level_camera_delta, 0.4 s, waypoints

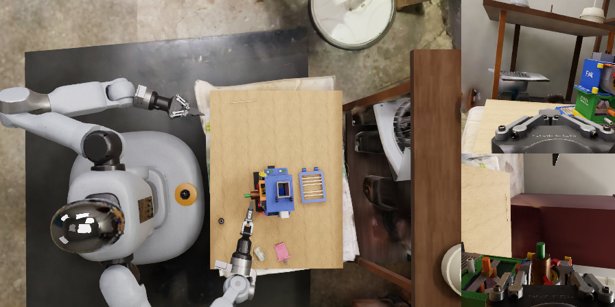R 116 1761 -167, 19 19 96, -1 -98 20, 39. L -58 1791 157, 96 9 -25, -24 -16 -96, 0. Camera 1992, 2 100 1, 100 -2 0

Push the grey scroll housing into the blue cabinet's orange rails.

R499493451500501500501 L537454521522505513500
